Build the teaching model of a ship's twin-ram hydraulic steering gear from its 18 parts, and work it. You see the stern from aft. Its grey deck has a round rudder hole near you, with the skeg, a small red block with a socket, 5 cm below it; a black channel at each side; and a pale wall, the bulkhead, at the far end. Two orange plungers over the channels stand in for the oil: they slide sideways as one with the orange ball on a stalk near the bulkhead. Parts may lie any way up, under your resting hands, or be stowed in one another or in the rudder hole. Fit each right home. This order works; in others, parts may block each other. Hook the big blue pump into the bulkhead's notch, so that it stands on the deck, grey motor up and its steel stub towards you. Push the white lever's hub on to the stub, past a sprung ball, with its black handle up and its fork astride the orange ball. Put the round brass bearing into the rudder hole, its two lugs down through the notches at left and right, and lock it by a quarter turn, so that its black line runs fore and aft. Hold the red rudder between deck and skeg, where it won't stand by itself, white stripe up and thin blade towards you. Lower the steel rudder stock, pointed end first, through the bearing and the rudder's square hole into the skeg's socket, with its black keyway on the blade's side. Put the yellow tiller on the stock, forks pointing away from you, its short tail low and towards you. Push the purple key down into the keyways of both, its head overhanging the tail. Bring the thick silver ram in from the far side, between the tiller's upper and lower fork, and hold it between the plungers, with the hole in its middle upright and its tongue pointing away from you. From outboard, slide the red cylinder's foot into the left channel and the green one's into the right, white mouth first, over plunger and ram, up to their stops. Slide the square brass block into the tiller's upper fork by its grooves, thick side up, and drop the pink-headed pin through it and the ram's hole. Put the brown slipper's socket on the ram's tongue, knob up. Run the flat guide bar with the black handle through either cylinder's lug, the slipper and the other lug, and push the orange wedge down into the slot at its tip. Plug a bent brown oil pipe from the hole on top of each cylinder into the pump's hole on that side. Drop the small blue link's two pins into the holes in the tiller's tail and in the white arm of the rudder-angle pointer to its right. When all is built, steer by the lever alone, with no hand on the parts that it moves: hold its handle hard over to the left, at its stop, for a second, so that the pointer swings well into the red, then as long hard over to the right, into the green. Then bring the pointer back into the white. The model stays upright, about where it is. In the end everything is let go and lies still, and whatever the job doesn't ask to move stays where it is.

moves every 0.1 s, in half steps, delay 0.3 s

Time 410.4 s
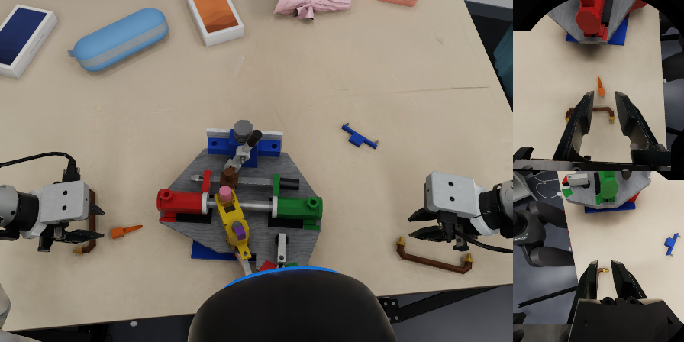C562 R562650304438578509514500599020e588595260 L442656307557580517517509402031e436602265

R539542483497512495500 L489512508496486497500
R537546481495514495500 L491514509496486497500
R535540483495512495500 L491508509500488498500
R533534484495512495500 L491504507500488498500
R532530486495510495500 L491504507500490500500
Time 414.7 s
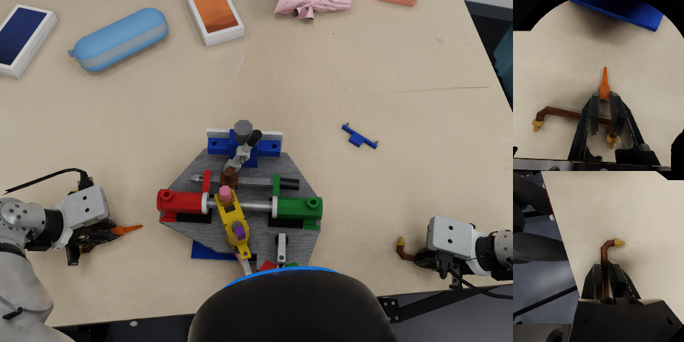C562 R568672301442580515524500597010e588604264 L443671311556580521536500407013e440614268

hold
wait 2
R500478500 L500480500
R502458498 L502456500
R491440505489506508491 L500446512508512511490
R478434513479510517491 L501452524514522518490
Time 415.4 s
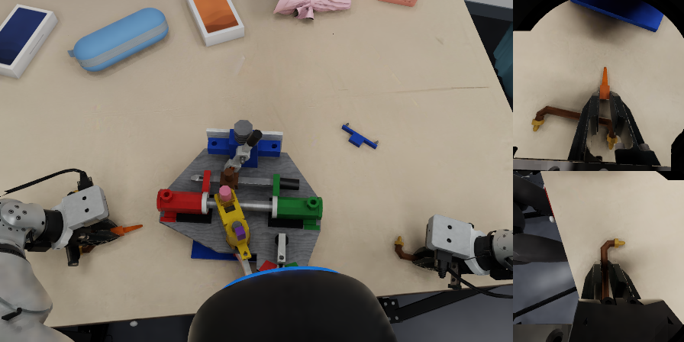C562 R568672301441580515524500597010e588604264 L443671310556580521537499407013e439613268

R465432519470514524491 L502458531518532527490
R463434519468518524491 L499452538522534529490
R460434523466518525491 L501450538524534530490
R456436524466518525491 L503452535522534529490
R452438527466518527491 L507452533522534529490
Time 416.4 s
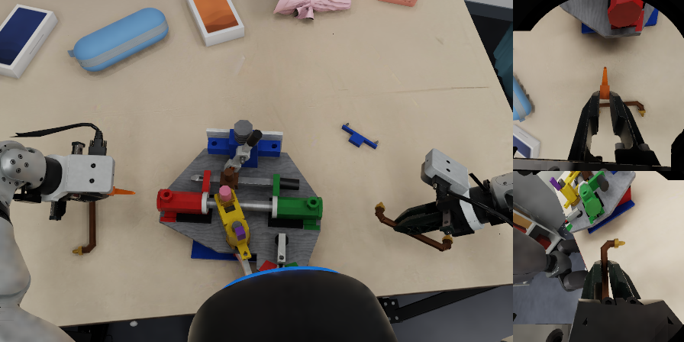C562 R553648307422562497534546582010e586599268 L443651322536590525498527404013e441596271

R445448534468518528491 L532454531524536530490
R443450534468518528491 L532458527524536528490
R442452536468518528491 L533464521522536529490
R444454536468518528491 L534466519522536529490
R446460537468518528491 L536468517522534529490
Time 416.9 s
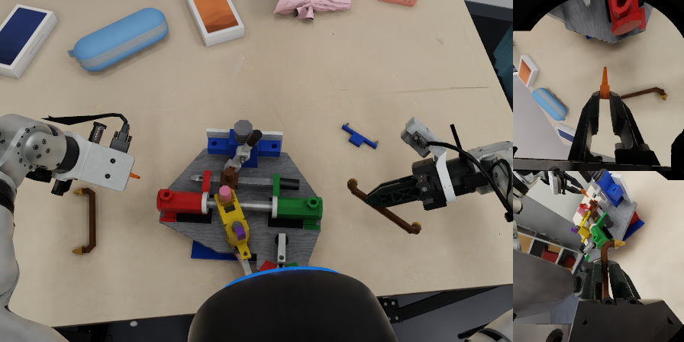C562 R539638314410543493531574560010e580602277 L448641327522592532466538414013e443588270

R446462537470518528491 L540470516522536529490
R448466537470518528491 L543472512524536530490e502480488
R448466537470518528491 L543474510524536530490e501484490
R450472535470520528491e466534523 L547472511526536530490
R455474534469520530491e465538519 L551470511526538530490
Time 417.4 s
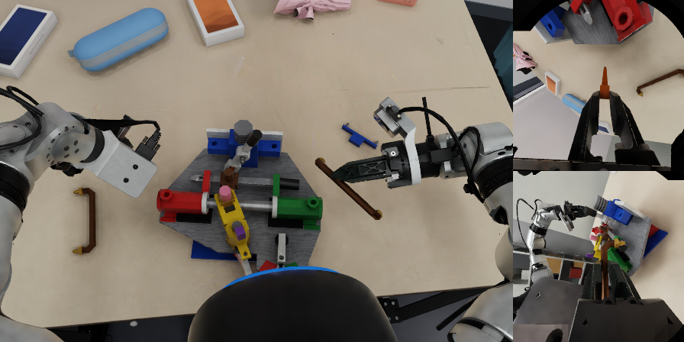C562 R528634320404526494523590537010e574605285 L454636330513591540441540430013e444582269

R457478532469518532491 L551476507526538530490
R461484533472518528491 L552478505524538530490
R465496529470518528491 L552482501526538530490
R470500526469518530491 L553484500526536530490
R481498518481512519491 L553488496526536530490
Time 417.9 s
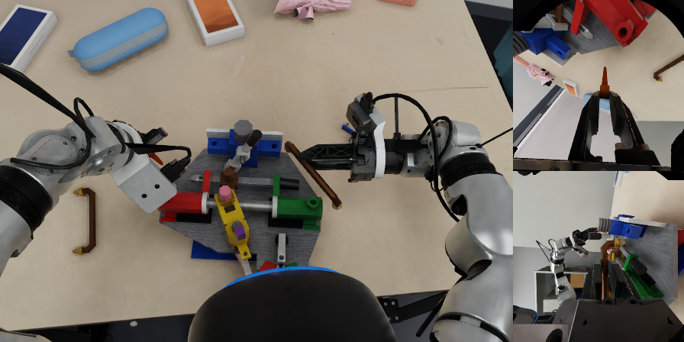C562 R517632326400507503508599510010e566612289 L462633330505585552419534453013e445578267

R494492511492508511491 L553490494526536530490
R501486506 L552494491524536528490
R499486504 L546494490523532525490
R500486502 L539494494519526521490
R500488502 L533494495516522516490e501506506
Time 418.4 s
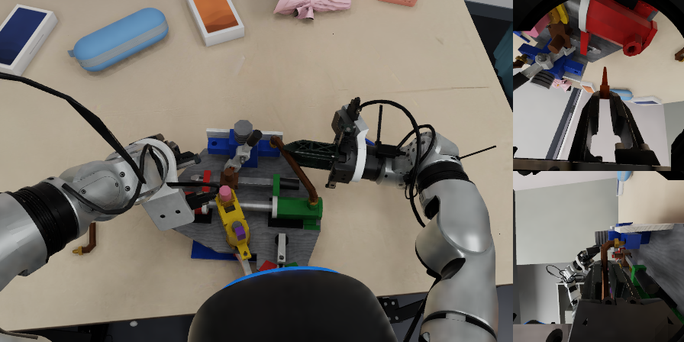C562 R512634330401496513495600493010e560617291 L472633328502577563404520479013e446576266

R498488502 L527494496514518512490e499508506
R498492502 L527492498513518510490
R498492502e494506501 L529492498513518510490
R500494500e494508501 L527496498511516510490
R500502500 L525498496511516510490
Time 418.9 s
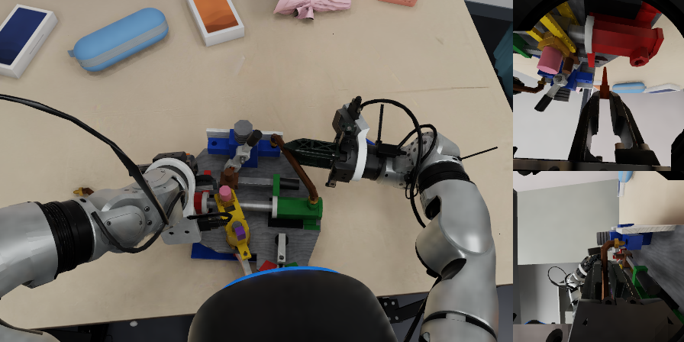C562 R512633330401495513494600493010e560618291 L477634325503571570400508495013e447577268

R502508500 L519496497509512507490
R500506500 L514494500505508505490
L510494501504506503490
L510494501504506501490
L510494501504504501490
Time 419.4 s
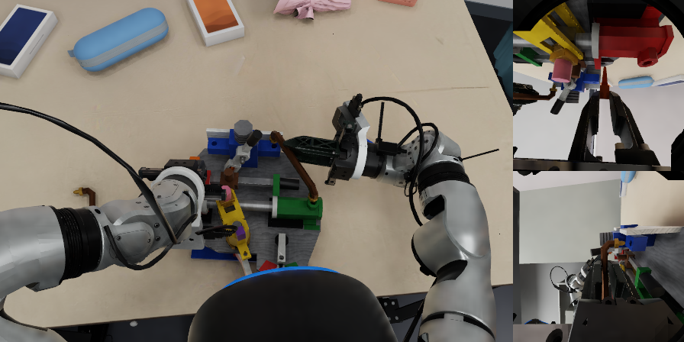C562 R512632330401494513493600494010e560618291 L480635324504568573400503502013e448577269

L510494501
L510494503
L506494503
L504498501
hold
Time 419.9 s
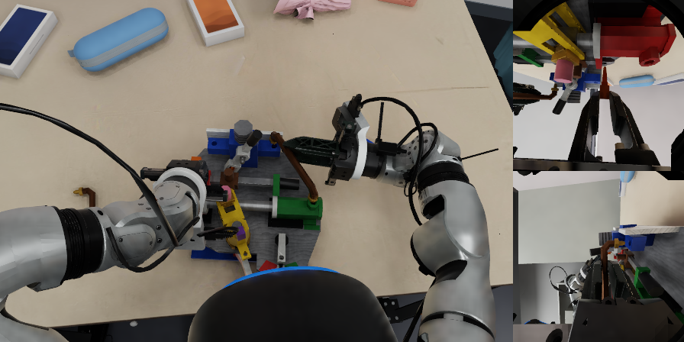C562 R512632330401494513493600494010e560618291 L481635324504567574400503503013e448577269

hold
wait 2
L500504500493500503490
L500510500489500505490
L498508500490500503490
hold
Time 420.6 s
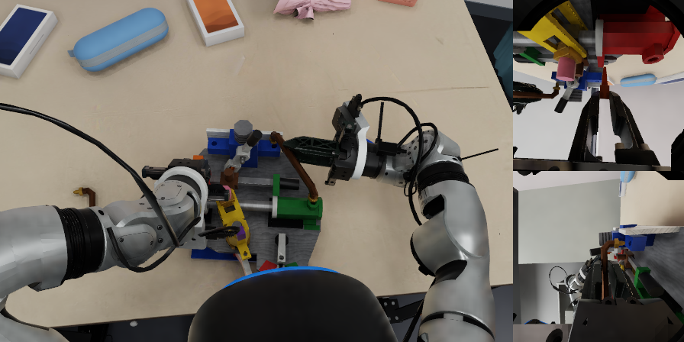C562 R512632330401494513493600494010e560618291 L481634325505567574400502505013e448577269

L498500500
L498502502
hold
hold
hold
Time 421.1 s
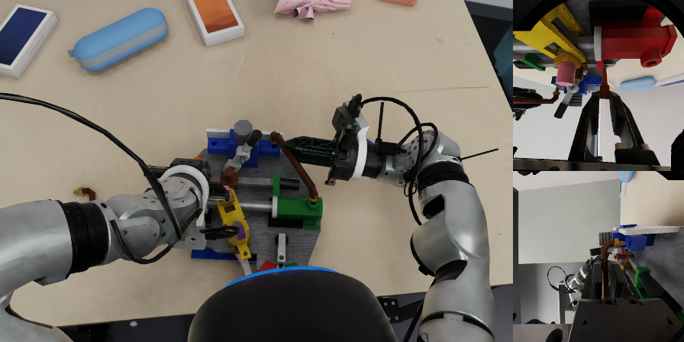C562 R512632330401494513493600494010e560618291 L481636325504570571400501505013e449577270

hold
L498504500
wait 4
L500504500
L502508500
L502510500
L500510500
L500506500
hold
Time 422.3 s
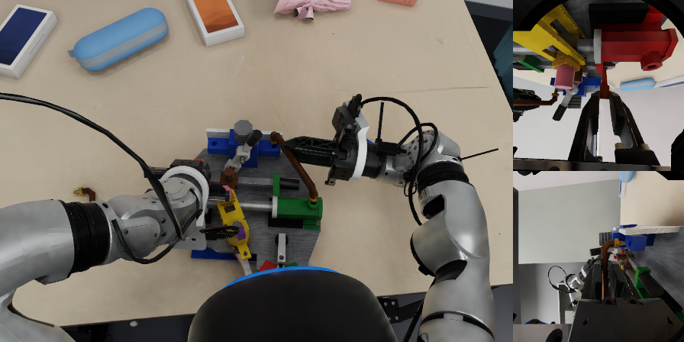C562 R512632330401494513493600494010e560618291 L481637325504570571400501504013e449578270

hold
hold
R500504500500498500491 L502508500
R502506500500496500491 L500516500
R502510498 L500522500
R504512499 L500520500
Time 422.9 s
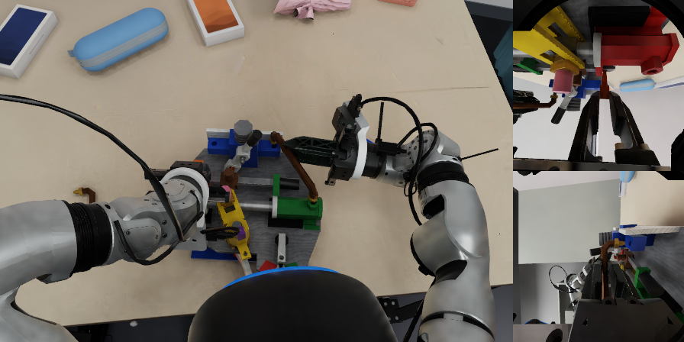C562 R512632330401493513493600494010e559618291 L481638325503570571400501504013e449578271

R504512501 L500520500
R500512500 L500520498
R502516500 L499520492496500501490
R502516500 L498522488492500503490
R502516500 L498522488492502503490
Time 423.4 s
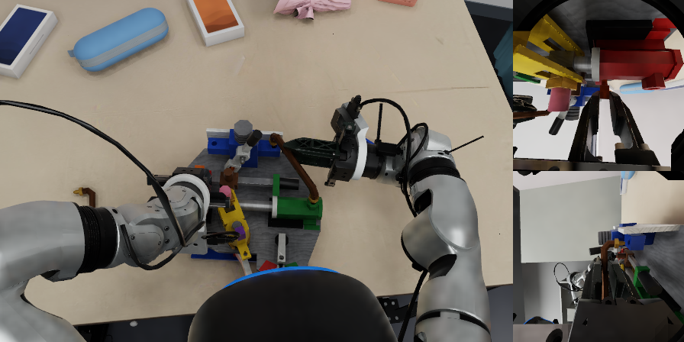C562 R512633330401493512492599493010e556617292 L481642325503570571400501504013e450581273

R502516500 L498520488492502503490e494514501
R500522498501498494491 L498520488492502503490e492514501
R500528498499498490491 L497520490492502503490
R501532496498496488491 L497518490492502503490
R501532494496496487491 L497518490492502503490
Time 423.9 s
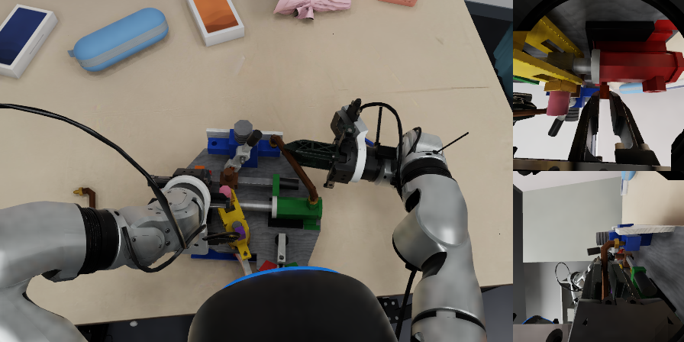C562 R512634330401490513489599493010e553617293 L481643325503569572400502503013e449582273

R501530494495496489491 L498520488492502503490
R503524496497496490491 L498520488493500503490
R501522496497496490491 L497518490493500503490
R501522496497496490491 L498518488492500501490
R503522496495496491491 L498520488492502503490
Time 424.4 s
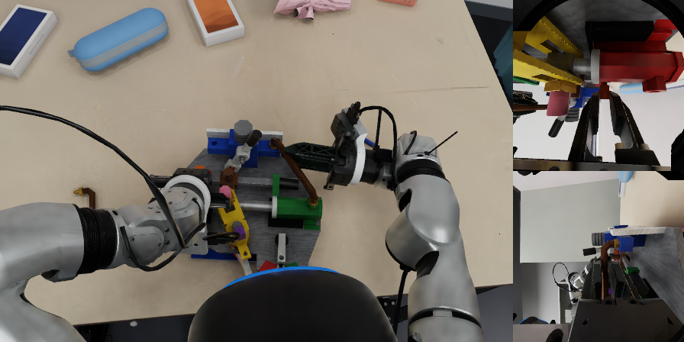C562 R512636330401492513491599494010e551618293 L481643325503570572400501503013e449583273

R503520496495496491491 L498518488492502501490
R503520496495496491491 L497518490492502503490
R503520496497496492491 L498520488492502503490
R503520496497496492491 L497520490492502503490
R503520496497498492491 L497518490492502503490
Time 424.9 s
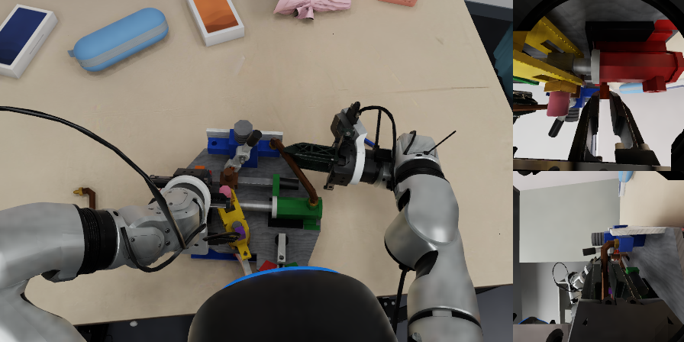C562 R512636330401493513492600494010e551618293 L481643325503569572400501503013e449583273

R503520496495498491491 L497518490492500503490
R503520496495498491491 L497518490492500501490
R503520496495498491491 L497518490494500501490
R503520496497498493491 L498518488494500501490
R503518496497498493491 L498520488492502501490
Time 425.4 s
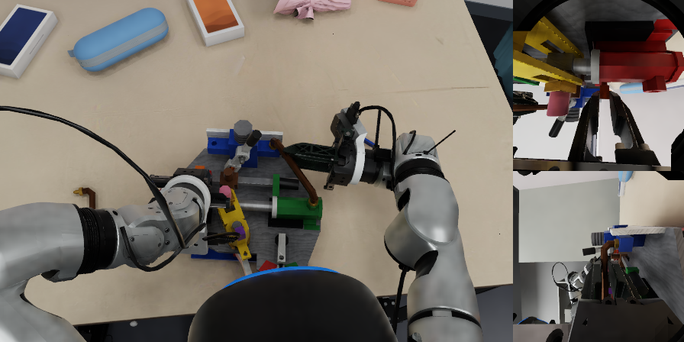C562 R512636330401493513492600494010e551618293 L481643325503570572400500504013e449583273

R503518496497498493491 L498520488492502503490
R503520496495498491491 L498520488492502503490
R503520496495498491491 L497518490492502503490
R503520496497498492491 L498518488492502503490
R502508498499500496519 L499510494496500501520
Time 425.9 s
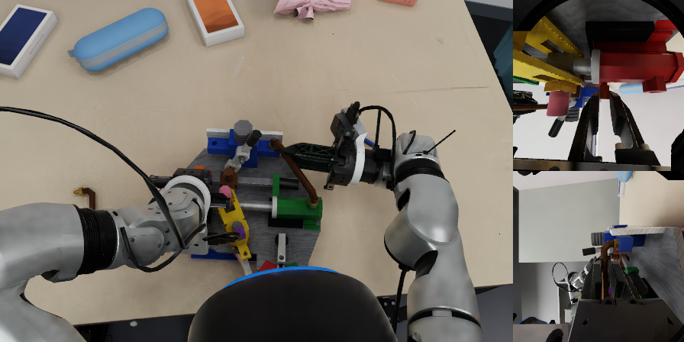C562 R512636330401493513492600494010e551618293 L481643325503569572400501503013e449583273

R500498500500502500519 L502500502500500500520
R500498500500502500515 L502498502502500500515
R500492500 L501492504
R521484497 L501474490
R543476494 L503458478
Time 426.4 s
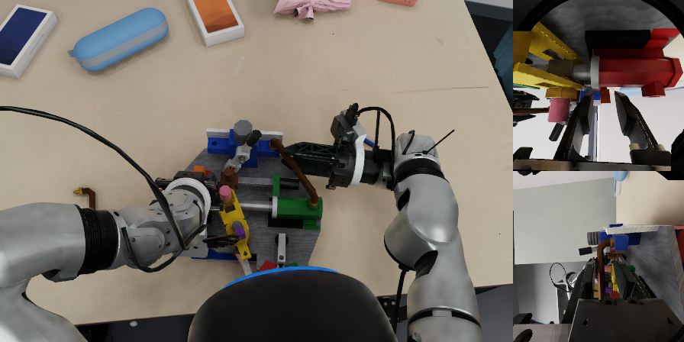C562 R512638330401496512495600493027e552618293 L481644324503571571400500504031e449583273

R546472490512500502500e578500475 L492452469
R528472488522496501500e562500477 L485460462
R512472490534494501500 L461472460496498499500
R507476491540496500500 L442484457494498501500
R503482494532496501500 L451496465492500501500
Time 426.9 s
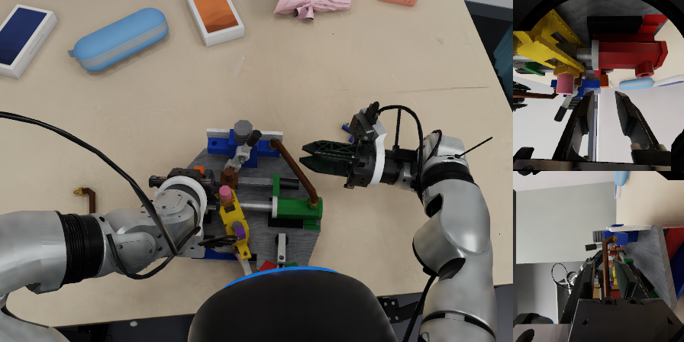C562 R520635329401496512495600497028e561617290 L479635321503568573400501503032e445579267

R501480496534496501500 L450504469484500502500
R503482496536496499500 L442510469473496502500
R503484494532496501500 L441510475476492501500e477518462
R503486494530498500500 L441522473472492500500e480522473
R503486494530498500500 L438526479472492498500
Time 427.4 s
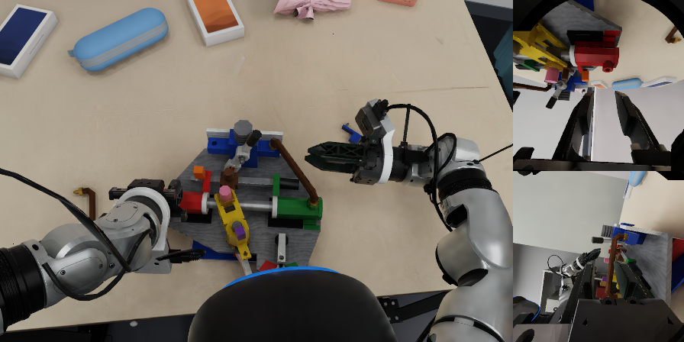C562 R521632327400495508497598519028e567618288 L469632315502571570400502500032e438579256

R505484495533498499500 L434522482474492498500
R503482496535498499500 L432536480472492498500
R503484494535498499500 L432548480470490498500
R503484494535498499500 L432552484472490498500
R501484494535498497500 L439556489474490498500
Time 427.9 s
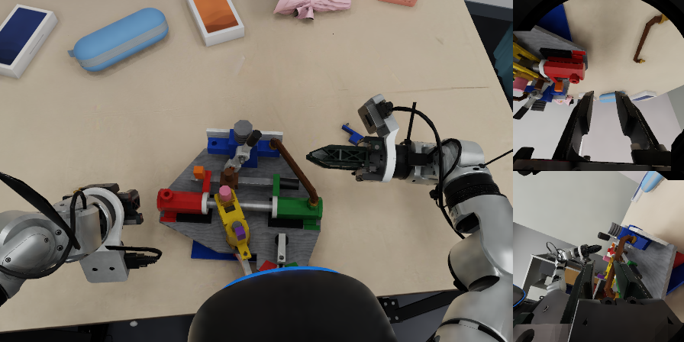C562 R521630325400495503497591542028e570618285 L453637310498584553400503492032e435582251

R501484494535498497500 L443562492476492499500
R501486494535498499500 L446564494478492499500e501524535
R501486496535498499500 L452568497482492499500e501532536
R501484496535498499500 L461564504484492498500
R501482494535498499500 L470562512488494498500
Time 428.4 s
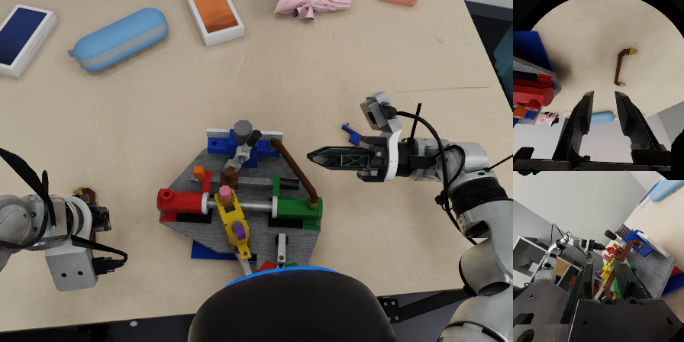C562 R521628323400497499497579562028e573618283 L440652307496594534401501484032e436585256

R499482492541496498500 L477538509494494499500
R497480492547496499500 L483514504
R495480491551496497500 L493498503
R495478489551496497500 L496498499
R495478489551496497500
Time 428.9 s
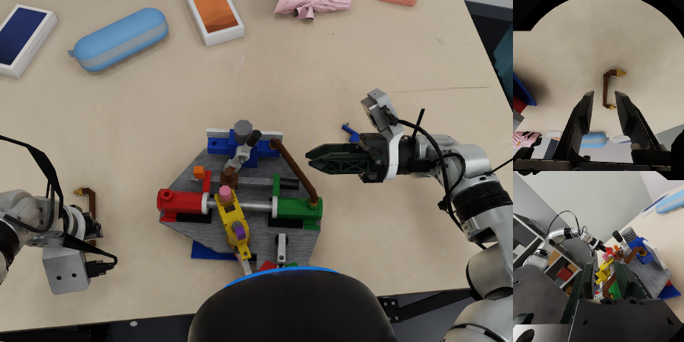C562 R520626322400500495496563577028e575618282 L434663307496597525402500481032e437590263

R494478489551496497500
R493480491551498497500
R491480491551498497500
R491480491553496498500
R489480490553496498500
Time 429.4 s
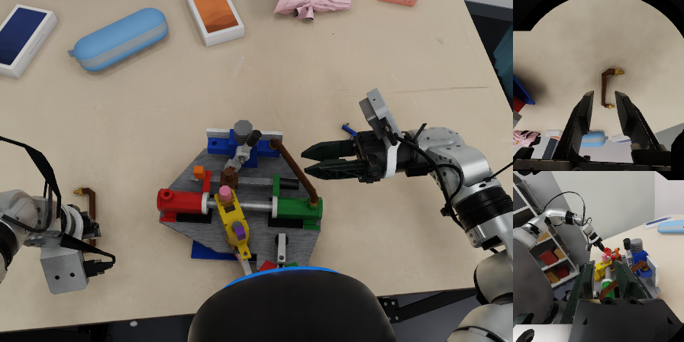C562 R518624319401505491493534594028e576618280 L434663307495597525402500480032e437590263

R491482491551496497500
R489482490551496497500
R489482492551496497500
R487482492553498498500
R487484492551498497500
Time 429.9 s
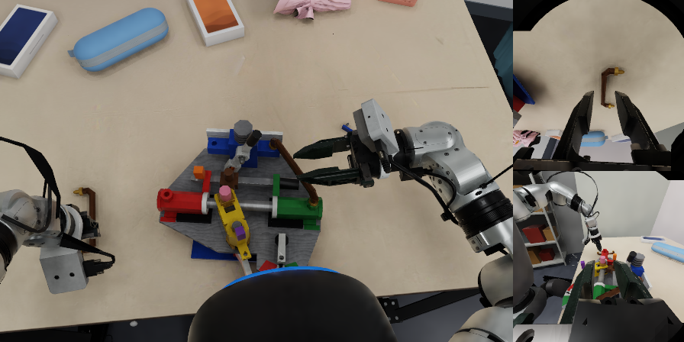C562 R515621316401512489488496599028e577618279 L433663307495597525402500480032e437590263

R485484490551496497500
R485484492551496497500
R485484492553496498500
R483482491553496500500
R481482491553496500500
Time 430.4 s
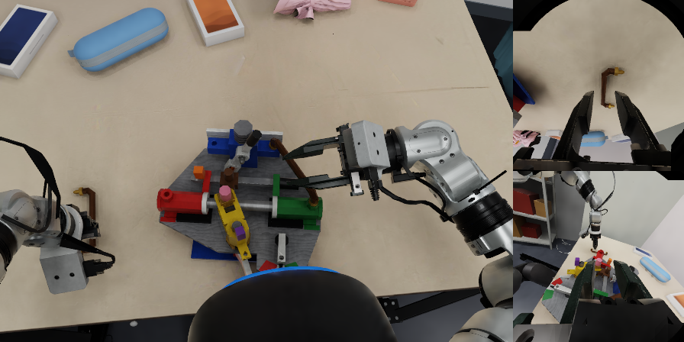C562 R511620314402519490483463592028e577618279 L433663307495597525402500480032e437590263

R481482493551496499500
R481482493553494498500
R479484493553494498500
R479486493553494498500
R481486493549496499500
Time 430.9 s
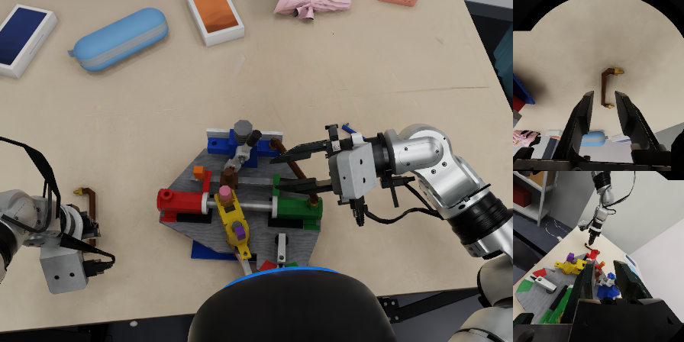C562 R507618312403525493478435573028e577618279 L433663307495597525402500480032e437590263

R482486495542496500500e491510505
R486486496536498499500e491510505
R488486498534498501500
R490492501535500499500
R488492500532498501500
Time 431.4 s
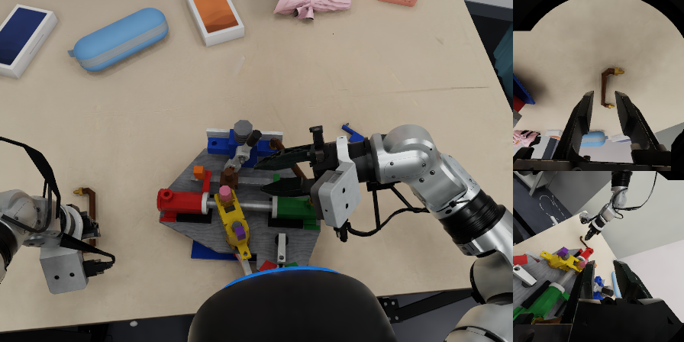C562 R503618310404529497473417550028e575618281 L433663307495597525402500480032e437590263

R492492501524498501500
R498488502514500502500
R502488502506500503500
R502488502
R502488502
